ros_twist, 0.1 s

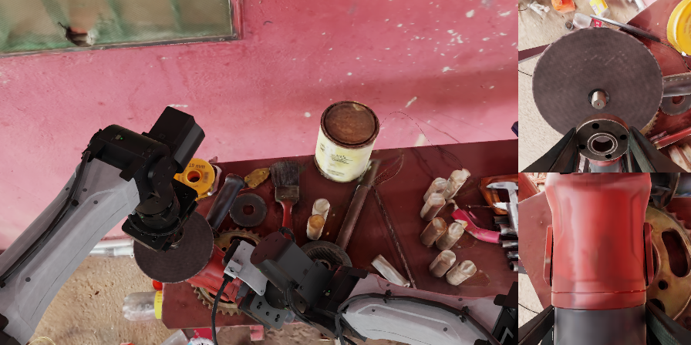R 249 12 53, 32 52 -79, 85 -52 0, 60. L 322 129 154, 6 1 -100, 82 -57 4, 38. Camera 25 1 844, 49 -2 -87, -8 -100 -2

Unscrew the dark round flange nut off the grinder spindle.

right_twist: {linear: {x: 0.000, y: 0.000, z: 0.000}, angular: {x: 0.00, y: 0.00, z: 0.00}}
right_gripper: {position: 0.025}
left_twist: {linear: {x: 0.000, y: 0.000, z: 0.000}, angular: {x: 0.00, y: 0.00, z: 0.00}}
left_gripper: {position: 0.027}
